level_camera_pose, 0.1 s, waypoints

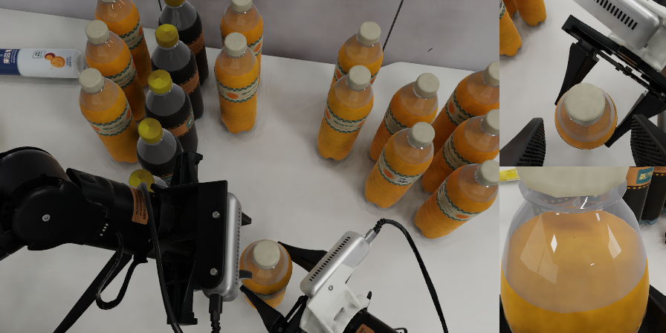R 23 674 119, -71 39 59, 64 1 77, 63. L -13 556 124, 67 74 -1, 0 -1 -100, 51. Camera 865, 0 93 36, 100 0 0
R506669280429539559564501577063 L497639281567574499500499400051

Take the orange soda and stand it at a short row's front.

R505668280428537559564500577050 L497639281567575500500500400052
